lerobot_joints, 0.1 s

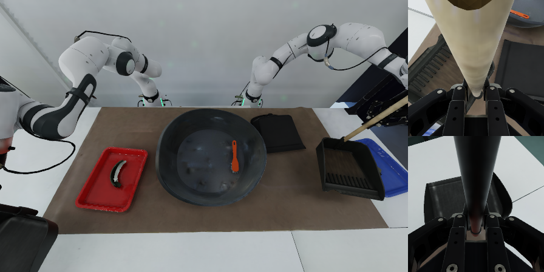R joints -3 38 -21 -64 3 148 13, 867 -672 328, 67 -34 -65, -45 -89 1, 21. L joints -97 -45 104 -70 1 88 83, 582 689 330, 24 -62 -75, -92 -39 3, 21. Camera 977 -40 803, -58 4 -81, 3 100 3
{"right_j1.pos": -3.2, "right_j2.pos": 38.1, "right_j3.pos": -20.6, "right_j4.pos": -64.0, "right_j5.pos": 2.6, "right_j6.pos": 147.9, "right_j7.pos": 13.1, "right_grip.pos": 24, "left_j1.pos": -97.5, "left_j2.pos": -45.3, "left_j3.pos": 103.5, "left_j4.pos": -70.3, "left_j5.pos": 0.7, "left_j6.pos": 88.1, "left_j7.pos": 82.9, "left_grip.pos": 24}

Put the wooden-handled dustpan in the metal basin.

{"right_j1.pos": -5.4, "right_j2.pos": 34.1, "right_j3.pos": -19.6, "right_j4.pos": -71.1, "right_j5.pos": 4.2, "right_j6.pos": 151.7, "right_j7.pos": 9.6, "right_grip.pos": 0, "left_j1.pos": -97.5, "left_j2.pos": -45.5, "left_j3.pos": 103.5, "left_j4.pos": -70.1, "left_j5.pos": 0.7, "left_j6.pos": 88.1, "left_j7.pos": 82.9, "left_grip.pos": 0}
